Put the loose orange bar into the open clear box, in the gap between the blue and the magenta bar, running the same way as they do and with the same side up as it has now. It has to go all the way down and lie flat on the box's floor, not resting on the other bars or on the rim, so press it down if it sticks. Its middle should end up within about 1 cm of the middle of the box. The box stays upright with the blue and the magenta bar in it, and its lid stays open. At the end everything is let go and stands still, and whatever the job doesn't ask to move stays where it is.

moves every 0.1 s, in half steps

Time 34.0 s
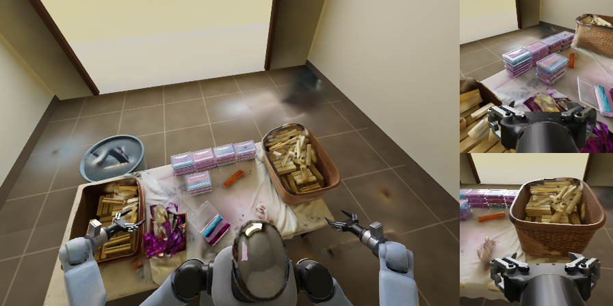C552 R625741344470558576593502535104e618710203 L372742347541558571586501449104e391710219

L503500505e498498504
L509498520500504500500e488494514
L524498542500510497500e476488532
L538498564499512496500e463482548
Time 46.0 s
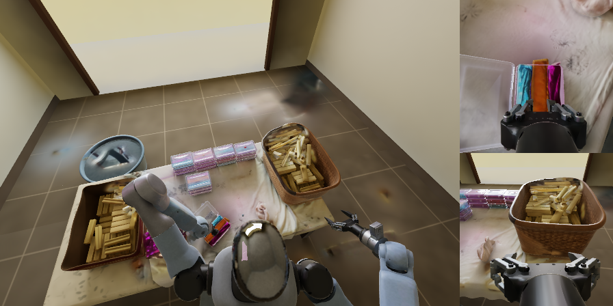C552 R625741344470558576593502535104e618710203 L470799341521595523573500432029e415646330

L497504500
hold
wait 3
L500500503500500500514
L500500503500500500506
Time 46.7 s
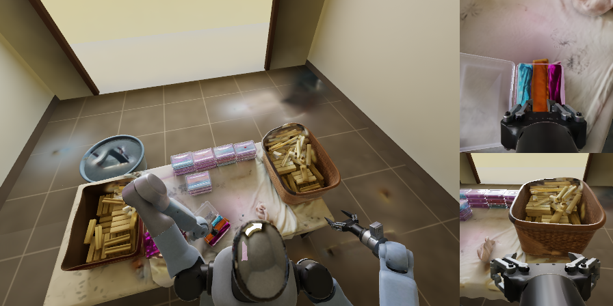C552 R625741344470558576593502535104e618710203 L470799341521595523574500432032e415646330

L500496500500500500505
L500492500
L499472498
L498454494
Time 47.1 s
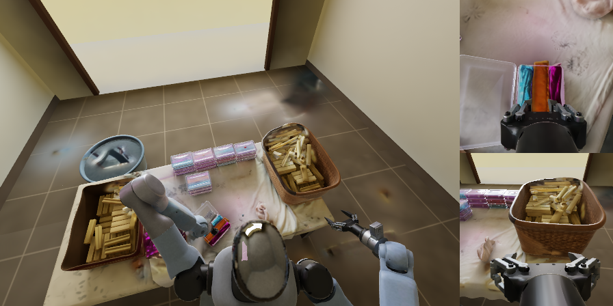C552 R625741344470558576593502535104e618710203 L469796342521595524574501432034e414642326

L495430489500500500520
L490416485500502500520
L488422484502502499525
Re500500500 L491458491502500499515e512452448
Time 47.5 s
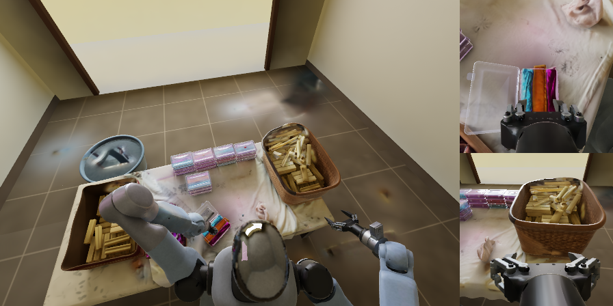C552 R625741344470558576593502535104e618710203 L468782339522595524573500432059e413629312

Re500500500 L495488493500500500508e533470491
Re500500500 L498500497e542478512
L499500496
L498500494
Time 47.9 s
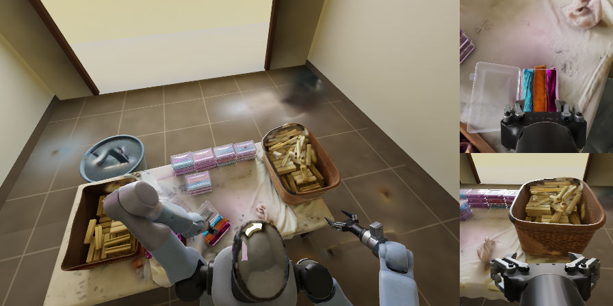C552 R625741344470558576593502535104e618710203 L467781339521595524573501432064e418625311

L501500494
hold
hold
hold
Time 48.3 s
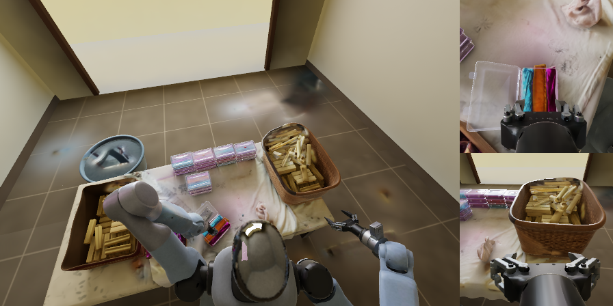C552 R625741344470558576593502535104e618710203 L467781339521595524573500432064e418625311

hold
hold
hold
hold
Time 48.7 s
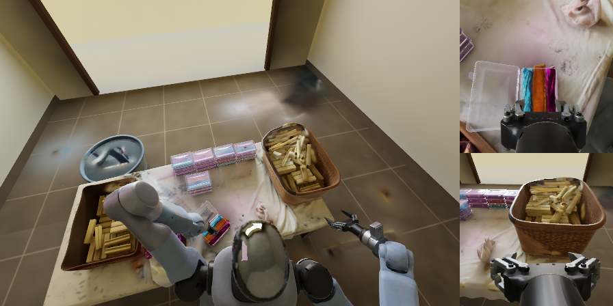C552 R625741344470558576593502535104e618710203 L467781339521595523573500432064e418625311

hold
hold
hold
hold
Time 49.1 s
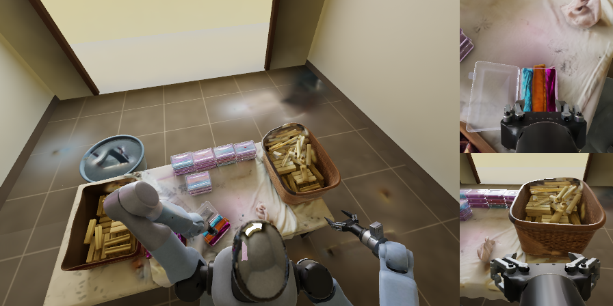C552 R625741344470558576593502535104e618710203 L467781339521595523573500432064e419625311

hold
hold
hold
hold
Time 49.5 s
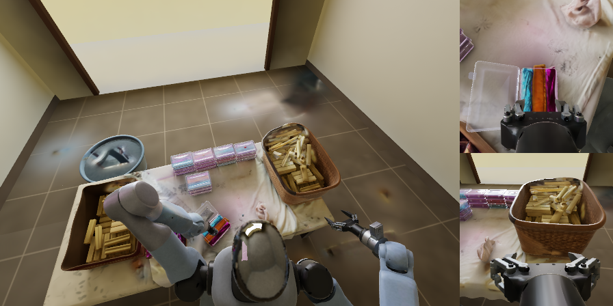C552 R625741344470558576593502535104e618710203 L467781339521595523573500432064e419625311

done
